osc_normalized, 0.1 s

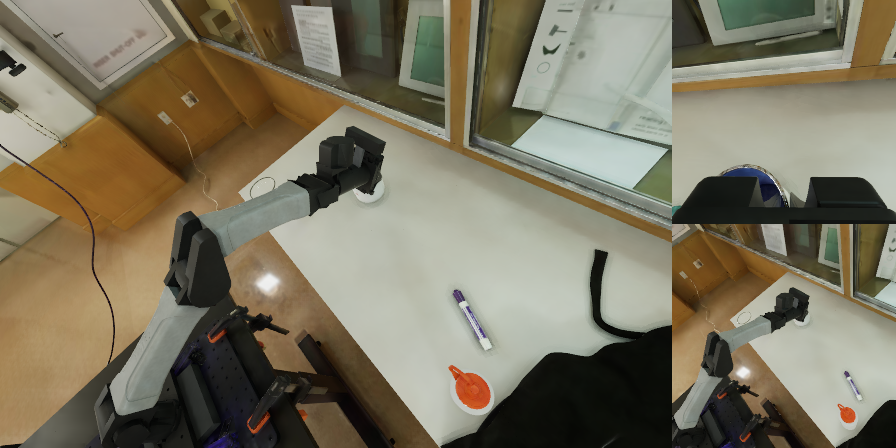R 695 87 83, 84 14 -52, 5 -98 -18, 8. Camera 409 -328 617, 17 60 -79, 70 -64 -33

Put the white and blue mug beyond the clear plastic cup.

[-0.018, 0.068, 0.074, 0.004, -0.015, 0.005, 1.00]
